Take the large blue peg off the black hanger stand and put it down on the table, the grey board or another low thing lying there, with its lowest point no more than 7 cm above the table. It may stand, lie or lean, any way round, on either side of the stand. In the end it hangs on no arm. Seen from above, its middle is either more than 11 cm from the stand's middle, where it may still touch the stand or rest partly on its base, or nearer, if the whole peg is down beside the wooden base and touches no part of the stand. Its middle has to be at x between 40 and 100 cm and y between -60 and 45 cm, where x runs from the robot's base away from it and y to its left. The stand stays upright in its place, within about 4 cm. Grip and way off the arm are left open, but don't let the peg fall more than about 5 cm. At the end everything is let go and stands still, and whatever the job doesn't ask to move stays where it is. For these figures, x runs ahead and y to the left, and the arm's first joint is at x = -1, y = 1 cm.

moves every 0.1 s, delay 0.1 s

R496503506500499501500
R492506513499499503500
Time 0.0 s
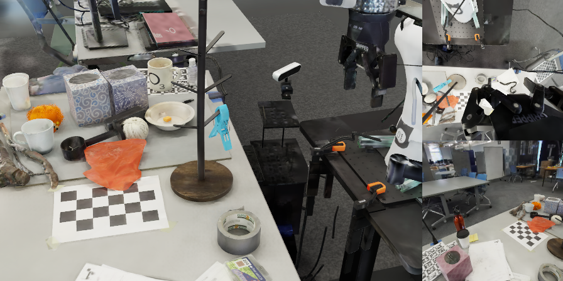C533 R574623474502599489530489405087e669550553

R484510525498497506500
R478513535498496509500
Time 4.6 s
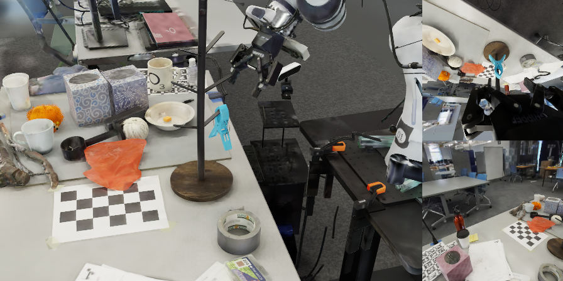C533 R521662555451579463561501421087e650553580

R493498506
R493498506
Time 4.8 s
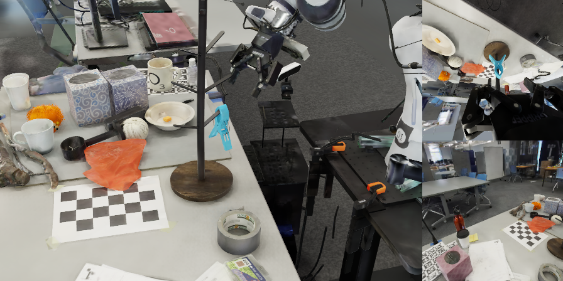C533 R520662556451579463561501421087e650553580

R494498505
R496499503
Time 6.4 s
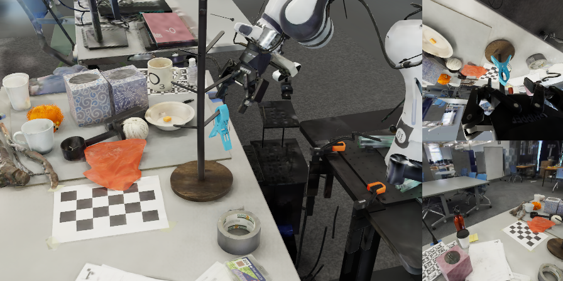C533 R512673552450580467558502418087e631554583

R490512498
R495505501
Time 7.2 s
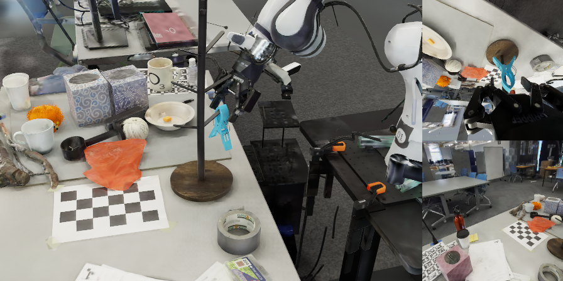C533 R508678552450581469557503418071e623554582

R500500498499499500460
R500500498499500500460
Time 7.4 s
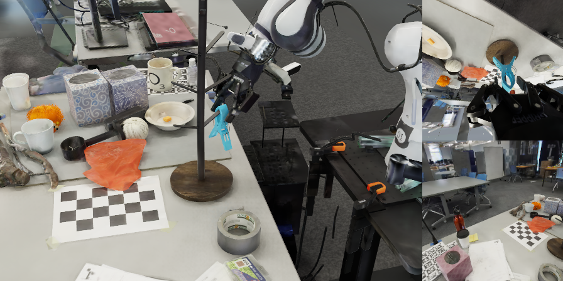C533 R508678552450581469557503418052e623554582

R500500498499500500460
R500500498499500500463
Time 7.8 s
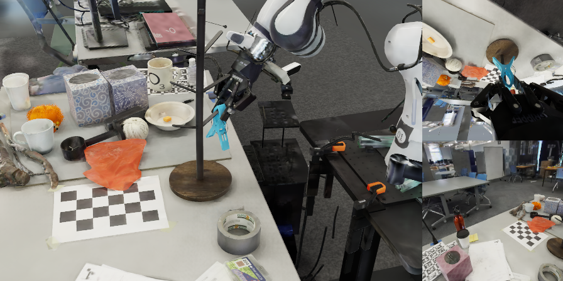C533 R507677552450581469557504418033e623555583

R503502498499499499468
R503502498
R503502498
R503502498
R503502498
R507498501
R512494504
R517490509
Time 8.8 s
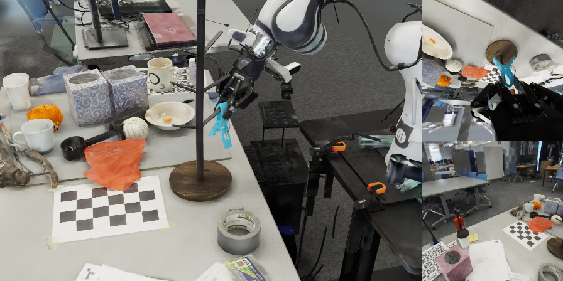C533 R509676553450581468557502418033e627554583

R521485517
R510491525
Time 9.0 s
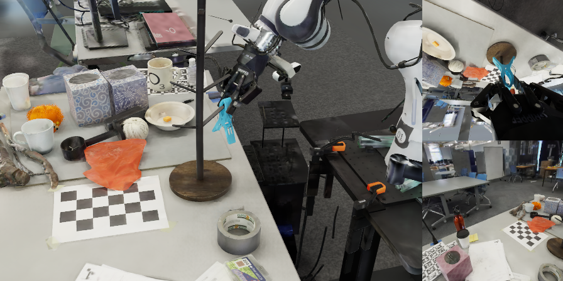C533 R512673556450581468557502418033e631553582

R499498533501499499490
R494500528
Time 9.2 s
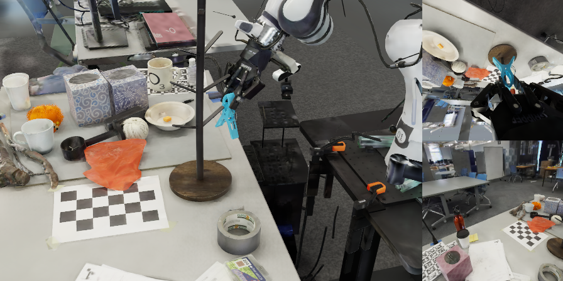C533 R513673559450581468556502418033e634553582

R485506529
R479512530501498499490
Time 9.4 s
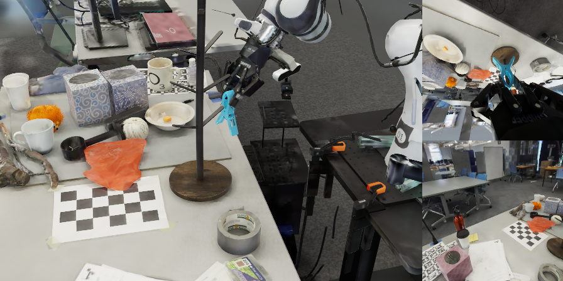C533 R513673564450581469556502417033e634554583

R474518532501498498490
R479513524
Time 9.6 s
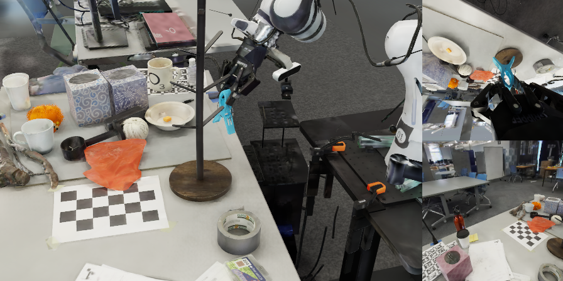C533 R510676569451581469556502417033e631555584

R480517524
R500500500500500500490
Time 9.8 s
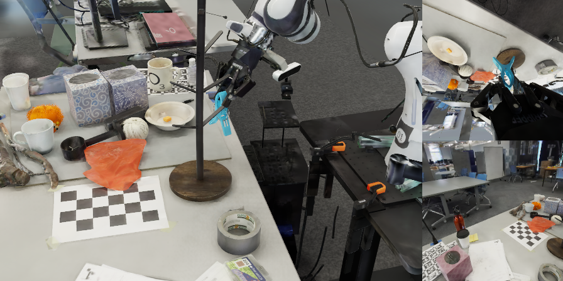C533 R509677569452582468557502418033e628556586

R500500500
R501495494
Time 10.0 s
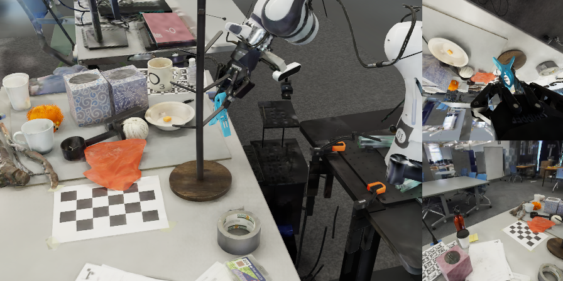C533 R508679570452582469557501418033e627556586

R502496496
R502496498
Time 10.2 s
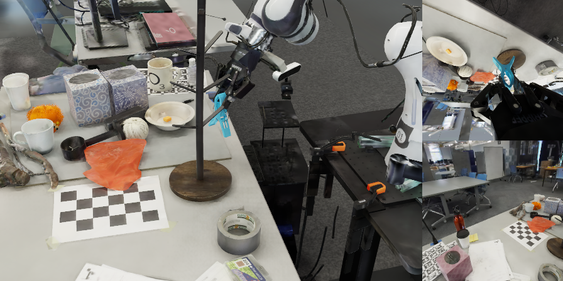C533 R508679569452582468557501418033e627556586

R502496499
R501496500
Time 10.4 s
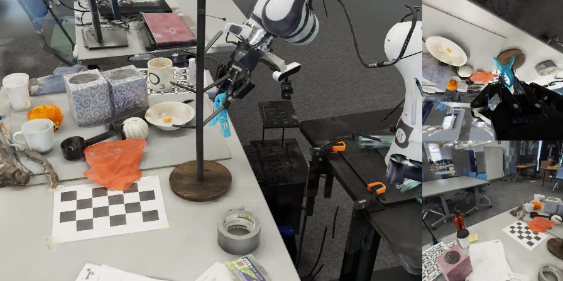C533 R508679569452582468557501418033e627556586

R501496500
R501497500
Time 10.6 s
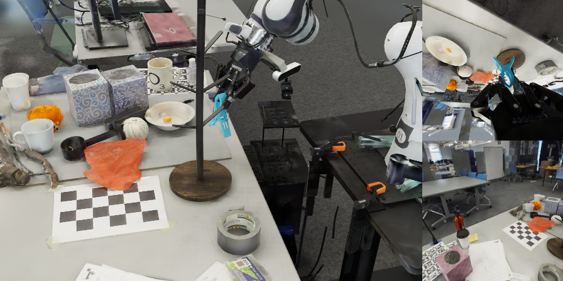C533 R508678569452582468557501418033e628556586

R502498500
hold
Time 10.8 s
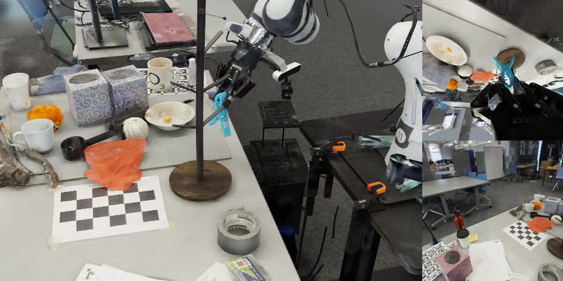C533 R508678569452581468557501418033e628556586

hold
hold
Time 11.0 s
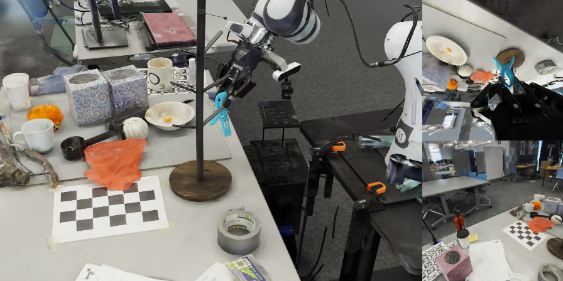C533 R509677569452581468557501418033e628556586

hold
hold
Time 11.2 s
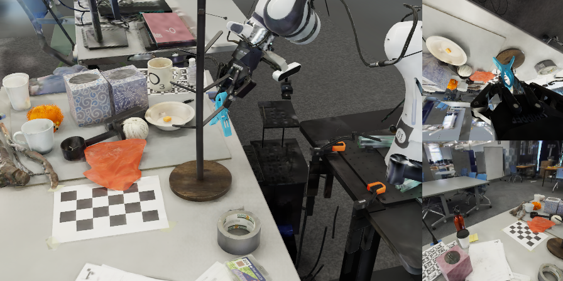C533 R509678569452581468557501418033e629556586

R502502497501501498490
R504505493502501497490
R510511484504501495490
R514517476505502494490
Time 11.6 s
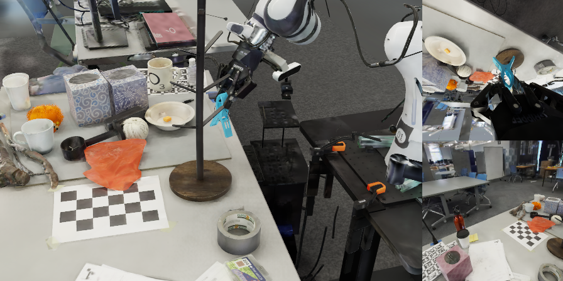C533 R510678568452582468557501418033e628555585

R518522469505502494490
R520525465505502495490
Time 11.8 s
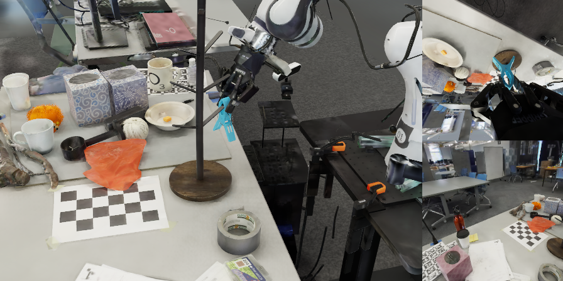C533 R512680564454583469557500418033e627554583

R517521472505501497490
R517520471504501498490
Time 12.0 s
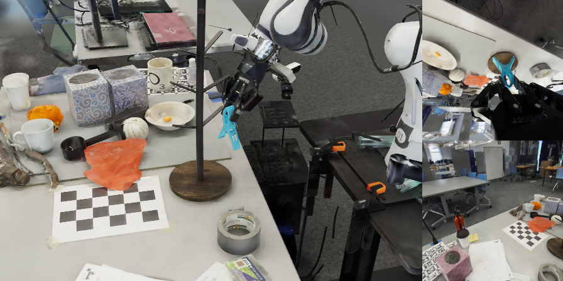C533 R515683558456585470556501417033e624554581

R516520471
R513517474501501500490
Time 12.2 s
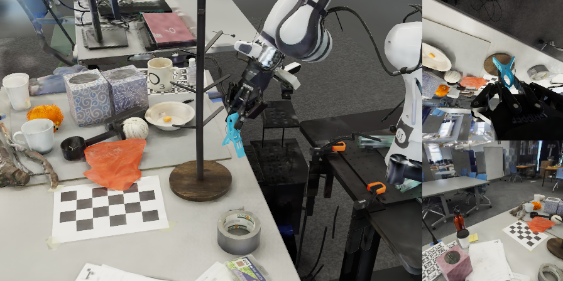C533 R517686553456585472557502418033e622553580

R512516469500499501490
R511514464
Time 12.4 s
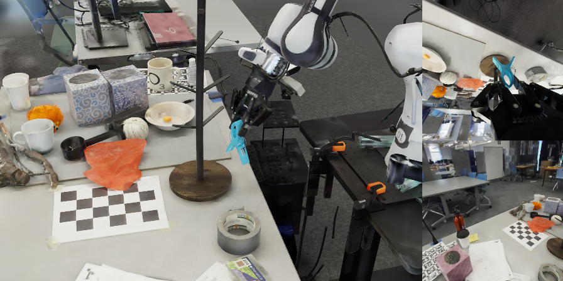C533 R520688549457586473557503418033e620554580

R508512466498498502490
R506511461497497502490
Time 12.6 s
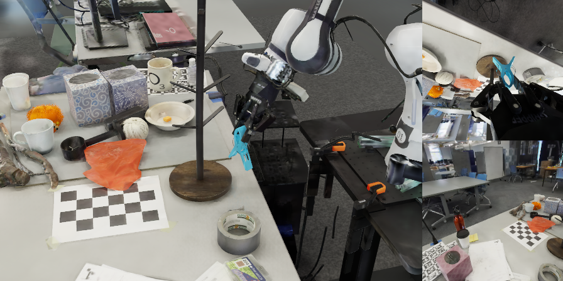C533 R522690544456586473558503418033e618554580

R504510458497497502490
R502508462496497502490
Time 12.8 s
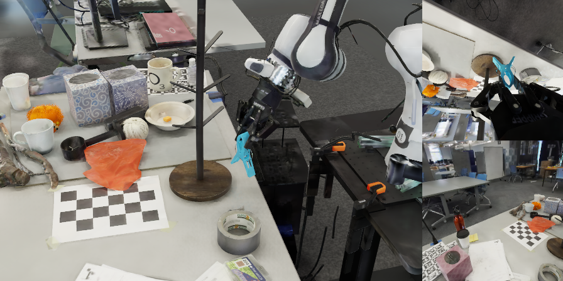C533 R523691539456585472559504419033e615555580

R500509460497497502490
R498509461497497501490
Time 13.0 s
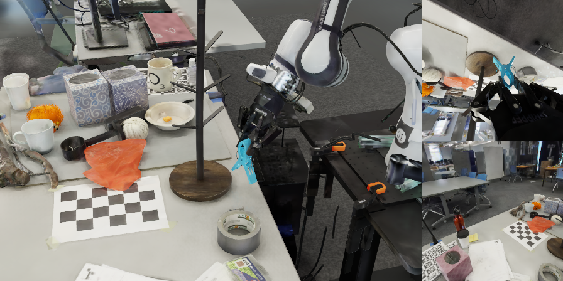C533 R524692533456585470561504421033e612557581

R496510463497497501490
R496508472497498501490
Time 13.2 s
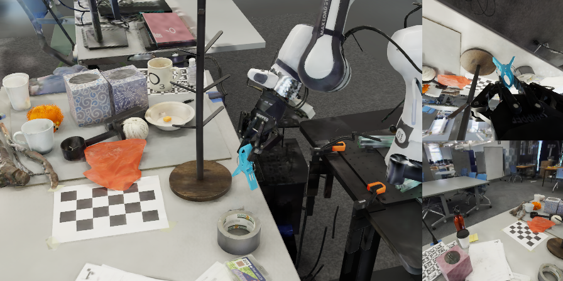C533 R524693528456584469562504422033e608558581

R493509478
R492509482
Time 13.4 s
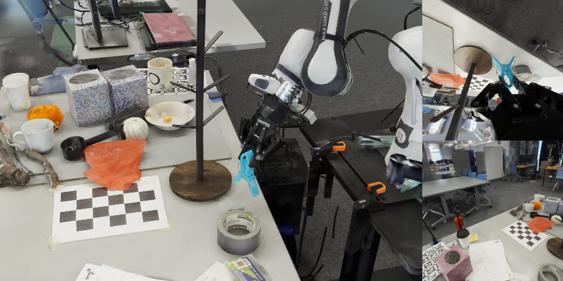C533 R525694523456584467564503423033e605559580

R491509483
R490509483
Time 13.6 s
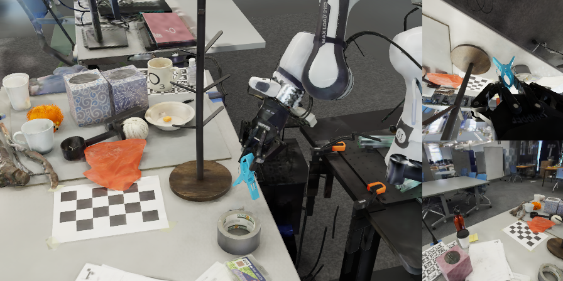C533 R525695521456584467564503423033e603560580

R490508485
R490507488
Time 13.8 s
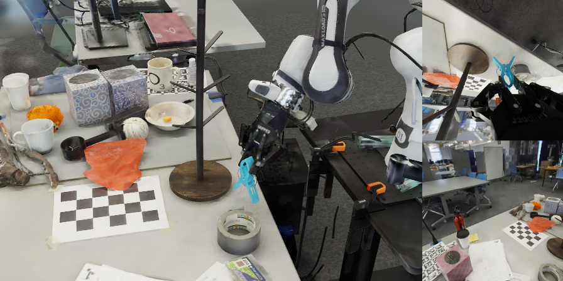C533 R524696519456584467564503423033e600561580

R490507490
R490507491
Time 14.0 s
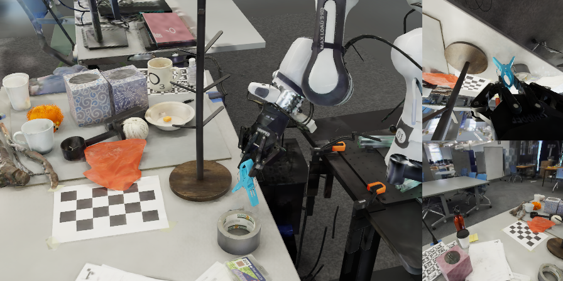C533 R524697518456583467564503423033e598562579

R491508490
R491507491
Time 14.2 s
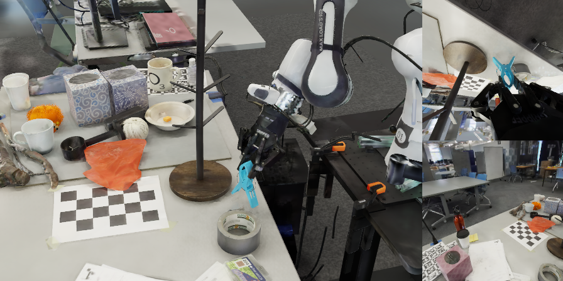C533 R524697517456583467564503423033e597563579

R492506493
R492505495
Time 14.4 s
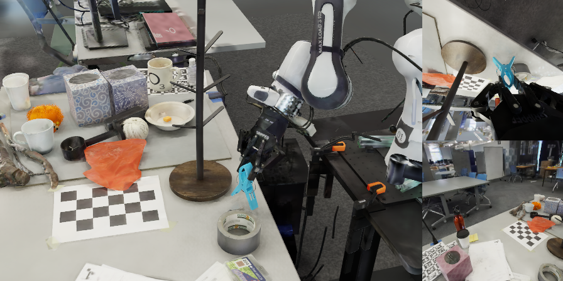C533 R524698516456583467564503423033e596563579

R492504497
R493503498
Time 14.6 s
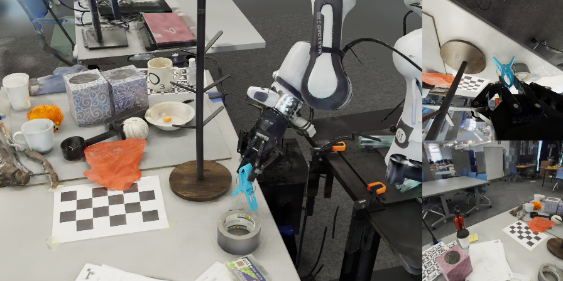C533 R523698515456583467564503423033e595564579

R494503498
R496502498
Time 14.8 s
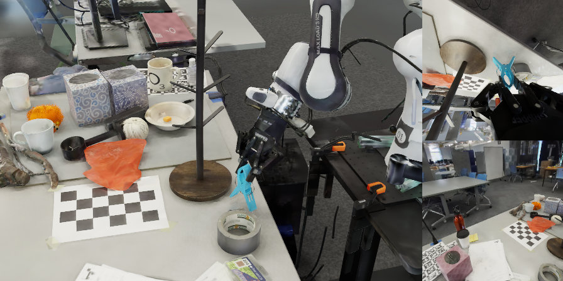C533 R522699515456583466564503423033e594565579

R498501499
hold
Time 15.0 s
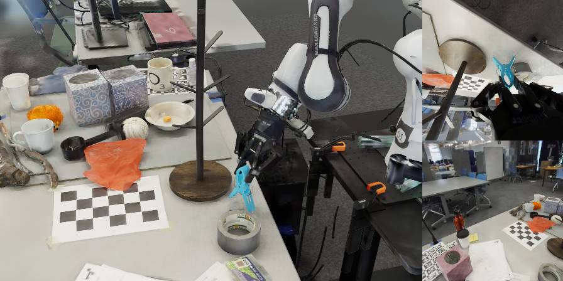C533 R522699515456583466563502423033e594565579

hold
hold
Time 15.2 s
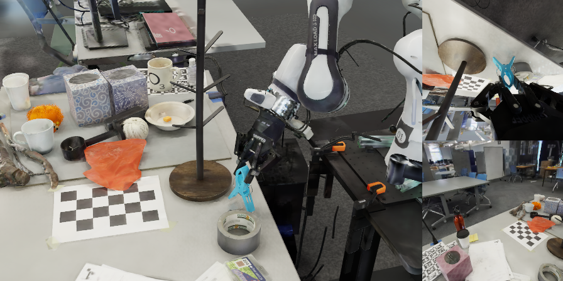C533 R522699515456583466563502422033e593566579

hold
R500502501
R500505500
R500508500
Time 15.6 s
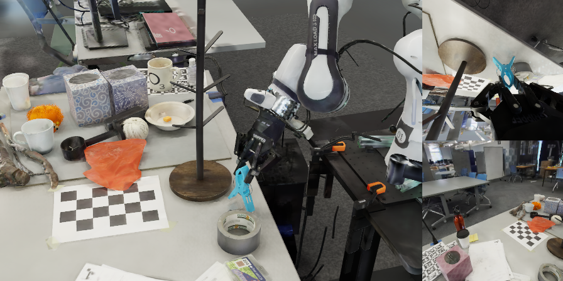C533 R522699515456583466563502422033e593566579

R500510499
R500511499
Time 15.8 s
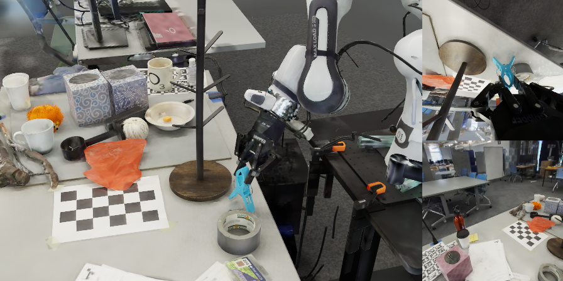C533 R522700515456583467563502422033e592566579

R499511499
R498511498
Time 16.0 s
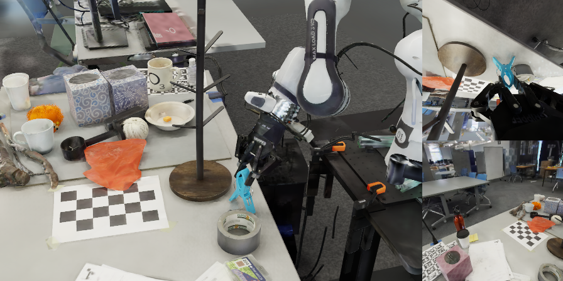C533 R522702515456583467562502422033e591568580

R498511498500497501490
R500500500500500500490
